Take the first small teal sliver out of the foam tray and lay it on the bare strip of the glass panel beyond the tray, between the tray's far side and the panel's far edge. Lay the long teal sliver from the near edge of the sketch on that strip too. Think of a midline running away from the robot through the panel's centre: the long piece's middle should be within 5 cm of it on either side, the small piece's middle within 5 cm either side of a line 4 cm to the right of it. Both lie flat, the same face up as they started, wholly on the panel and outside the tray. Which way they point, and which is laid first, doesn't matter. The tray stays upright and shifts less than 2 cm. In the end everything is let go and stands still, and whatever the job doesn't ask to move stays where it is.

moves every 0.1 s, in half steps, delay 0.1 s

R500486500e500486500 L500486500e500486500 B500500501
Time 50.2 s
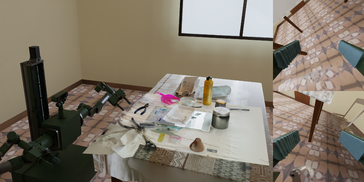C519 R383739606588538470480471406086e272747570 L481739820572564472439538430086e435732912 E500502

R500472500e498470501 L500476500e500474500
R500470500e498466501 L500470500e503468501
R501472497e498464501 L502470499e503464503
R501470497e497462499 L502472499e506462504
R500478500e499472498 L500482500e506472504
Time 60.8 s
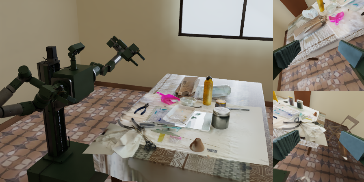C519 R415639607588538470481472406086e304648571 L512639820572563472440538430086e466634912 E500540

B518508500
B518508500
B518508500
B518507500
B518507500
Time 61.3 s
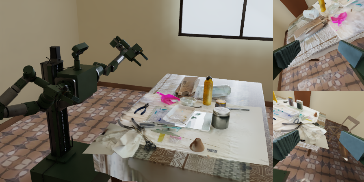C519 R422639607588538470481472406086e311648571 L519639820572563472440538430086e473634912 E500540

B518507500
B518508500
B518508500
B518508500
B518508500
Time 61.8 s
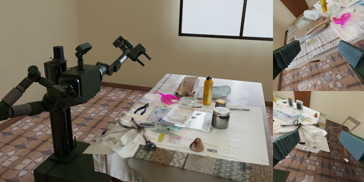C519 R427639607588538470481472406086e316648571 L525639820572563472440538430086e479634912 E500540

B518508500
B518508500
B518508500
B518508500
B518507500
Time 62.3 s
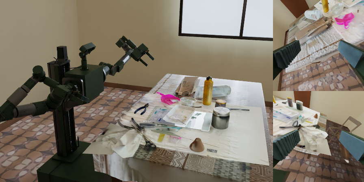C519 R434639607588538470481472406086e323648571 L531639821572563472440538430086e485634912 E500540

B518507500
B518507500
B518508500
B518508500
B518508500
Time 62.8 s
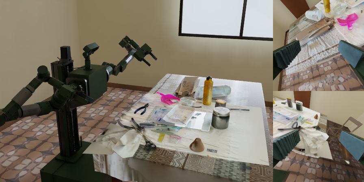C519 R440639607588538470481472406086e329648571 L538639820572563472440538430086e491634912 E500540

B518508500
B518508500
B518508500
B518508500
B518508500
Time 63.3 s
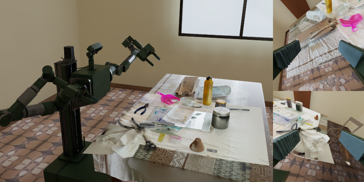C519 R446639607588538470481472406086e335648571 L544639821572563472440538430086e498634912 E500540

B518507500
B518507500
B518507500
B518508500
B518508500
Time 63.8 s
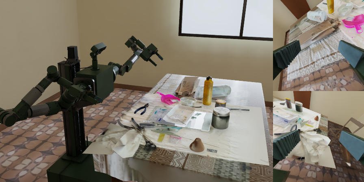C519 R453639607588538470481472406086e342648571 L550639821572563472440538430086e504634912 E500540

B518508500
B518508500
B518508500
B518508500
B518508500
